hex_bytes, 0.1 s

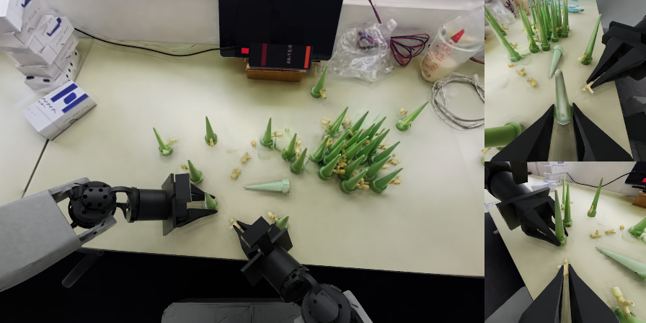R -4 505 91, -60 45 66, 74 1 67, 8. L -65 508 138, 85 51 13, 16 0 -99, 28. Camera 530, 0 91 43, 100 0 0

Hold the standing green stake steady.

81B7FA8118248067E9FFF7E18187F87367EF866FFF
